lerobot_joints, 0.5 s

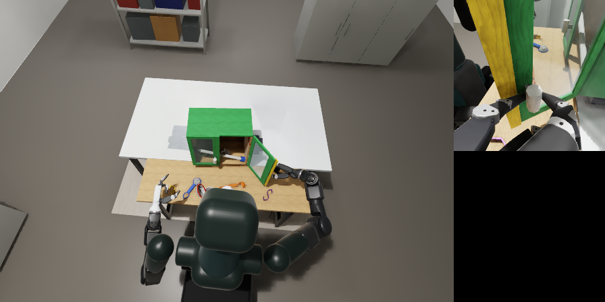R joints -38 -48 20 21 25 -6 58, 437 -214 150, -23 89 -39, 97 25 -1, 21, tips 20 80 202, 17 118 202, 3 69 135, -20 76 137, -43 84 138. L joints 14 16 13 -22 -5 -17 -4, 320 265 171, 55 -79 27, 71 61 34, 88, tips 2 61 186, 7 169 176, 20 97 133, 42 104 129, 65 111 125. Camera -82 -16 1277, 49 2 -87, 9 -100 2
{"right_j1.pos": -37.6, "right_j2.pos": -48.4, "right_j3.pos": 20.1, "right_j4.pos": 20.8, "right_j5.pos": 25.5, "right_j6.pos": -5.9, "right_j7.pos": 57.9, "right_grip.pos": 22, "right_thumb_x.pos": 20.3, "right_thumb_y.pos": 80.0, "right_thumb_z.pos": 202.2, "right_index_x.pos": 16.7, "right_index_y.pos": 117.5, "right_index_z.pos": 202.0, "right_middle_x.pos": 3.4, "right_middle_y.pos": 68.7, "right_middle_z.pos": 134.7, "right_ring_x.pos": -20.2, "right_ring_y.pos": 76.4, "right_ring_z.pos": 136.8, "right_little_x.pos": -43.1, "right_little_y.pos": 84.4, "right_little_z.pos": 138.0, "left_j1.pos": 14.1, "left_j2.pos": 15.9, "left_j3.pos": 13.5, "left_j4.pos": -22.1, "left_j5.pos": -4.7, "left_j6.pos": -16.8, "left_j7.pos": -4.0, "left_grip.pos": 100, "left_thumb_x.pos": 2.3, "left_thumb_y.pos": 60.5, "left_thumb_z.pos": 186.0, "left_index_x.pos": 6.5, "left_index_y.pos": 169.0, "left_index_z.pos": 176.5, "left_middle_x.pos": 19.6, "left_middle_y.pos": 96.9, "left_middle_z.pos": 132.6, "left_ring_x.pos": 41.9, "left_ring_y.pos": 103.8, "left_ring_z.pos": 129.0, "left_little_x.pos": 64.6, "left_little_y.pos": 110.8, "left_little_z.pos": 125.3}

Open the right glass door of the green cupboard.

{"right_j1.pos": -51.2, "right_j2.pos": -48.5, "right_j3.pos": 29.2, "right_j4.pos": 38.7, "right_j5.pos": 22.4, "right_j6.pos": -15.5, "right_j7.pos": 62.3, "right_grip.pos": 44, "right_thumb_x.pos": 20.6, "right_thumb_y.pos": 75.3, "right_thumb_z.pos": 203.1, "right_index_x.pos": 16.8, "right_index_y.pos": 119.2, "right_index_z.pos": 202.2, "right_middle_x.pos": 3.4, "right_middle_y.pos": 68.7, "right_middle_z.pos": 134.7, "right_ring_x.pos": -20.2, "right_ring_y.pos": 76.4, "right_ring_z.pos": 136.8, "right_little_x.pos": -43.1, "right_little_y.pos": 84.4, "right_little_z.pos": 138.0, "left_j1.pos": 14.1, "left_j2.pos": 15.9, "left_j3.pos": 13.5, "left_j4.pos": -22.1, "left_j5.pos": -4.7, "left_j6.pos": -16.8, "left_j7.pos": -4.0, "left_grip.pos": 100, "left_thumb_x.pos": 2.3, "left_thumb_y.pos": 60.5, "left_thumb_z.pos": 186.0, "left_index_x.pos": 6.5, "left_index_y.pos": 169.0, "left_index_z.pos": 176.5, "left_middle_x.pos": 19.6, "left_middle_y.pos": 96.9, "left_middle_z.pos": 132.6, "left_ring_x.pos": 41.9, "left_ring_y.pos": 103.8, "left_ring_z.pos": 129.0, "left_little_x.pos": 64.6, "left_little_y.pos": 110.8, "left_little_z.pos": 125.3}
